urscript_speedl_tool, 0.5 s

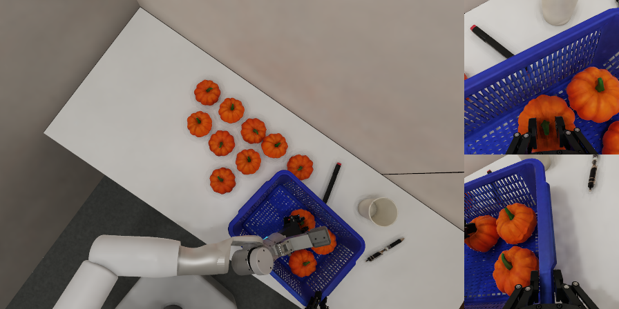R 257 920 -340, 34 59 73, 68 38 -63, 17. L 214 940 -136, 63 74 24, 35 0 -94, 23. Camera 1012, 0 100 8, 100 0 0

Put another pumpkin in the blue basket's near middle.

speedl(in_tool([0.000, 0.000, 0.000, 0.00, 0.00, 0.00]), a=5) # right
rq_move(255) # right
speedl(in_tool([0.023, -0.001, -0.026, 0.00, 0.01, 0.00]), a=5) # left
rq_move(170) # left
